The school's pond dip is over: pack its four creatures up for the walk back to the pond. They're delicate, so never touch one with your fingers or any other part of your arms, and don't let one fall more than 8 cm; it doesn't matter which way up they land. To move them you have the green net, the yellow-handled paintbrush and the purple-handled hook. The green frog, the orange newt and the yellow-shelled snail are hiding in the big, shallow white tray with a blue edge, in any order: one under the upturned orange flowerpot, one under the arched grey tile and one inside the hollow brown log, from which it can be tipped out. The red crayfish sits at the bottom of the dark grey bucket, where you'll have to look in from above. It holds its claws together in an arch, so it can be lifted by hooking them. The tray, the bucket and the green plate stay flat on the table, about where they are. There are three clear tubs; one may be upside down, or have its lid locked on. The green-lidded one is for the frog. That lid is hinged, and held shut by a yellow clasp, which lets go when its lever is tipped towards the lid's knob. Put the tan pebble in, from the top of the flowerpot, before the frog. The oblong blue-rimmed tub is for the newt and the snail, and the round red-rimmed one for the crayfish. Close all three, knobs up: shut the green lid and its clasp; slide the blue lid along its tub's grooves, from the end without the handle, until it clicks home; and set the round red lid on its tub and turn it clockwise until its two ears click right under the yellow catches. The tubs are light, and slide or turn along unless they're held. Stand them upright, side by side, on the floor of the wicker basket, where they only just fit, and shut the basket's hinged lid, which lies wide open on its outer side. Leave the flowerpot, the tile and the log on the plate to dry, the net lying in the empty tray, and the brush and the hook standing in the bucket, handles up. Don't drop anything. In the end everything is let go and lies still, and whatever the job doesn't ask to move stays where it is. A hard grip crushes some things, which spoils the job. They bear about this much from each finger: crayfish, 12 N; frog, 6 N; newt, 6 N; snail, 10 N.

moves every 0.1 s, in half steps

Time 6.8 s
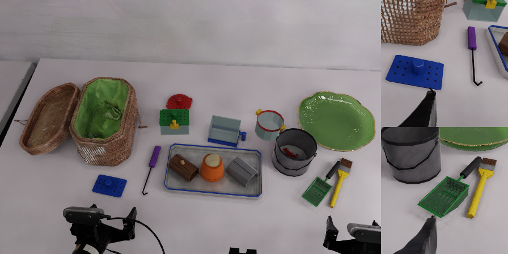C552 R594711343510539592599500489100 L452711351521539590597483485100

R499470514502498500500 L499472514502498500500
R498438528504496498500 L498444526504496500500
R500404560 L508412560504496500500
R506384586506498500500 L516392585506496500500
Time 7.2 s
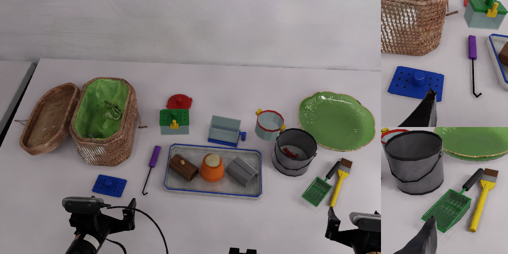C552 R594703348509540591600500490100 L452703356519541589598484486100

R511404595 L525408595506500500500
R512426593504502500500 L528430592506502498500
R514448587 L532450586504504498500
R513462567 L525464566
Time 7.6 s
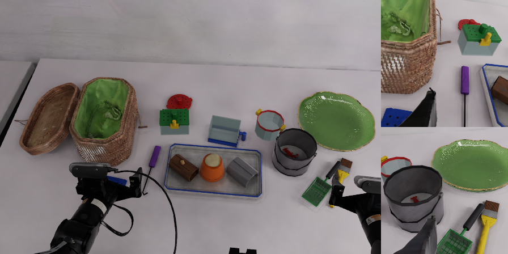C552 R596692362509539591599501490100 L456693370520540590598484485100

R505470546 L538484558494508500500
R498474528502496500500 L552502555484512503500
R493478519502494502500 L562512556478514506500
R485478509502488502493 L570518553478514508500
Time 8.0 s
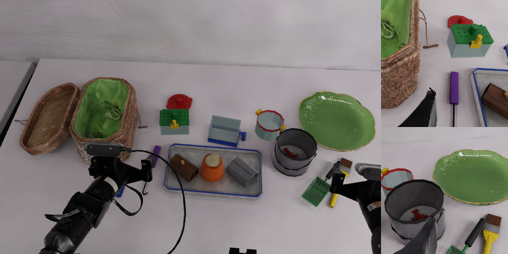C552 R596688366508538592600501490098 L464693379525547584597484481100

R474482502500484502493 L572526549477514510500
R470484496500482502500 L569530545477512510500
R459476491502474504492 L567532545479510511500
R449466485504468506492 L569534545481508511500
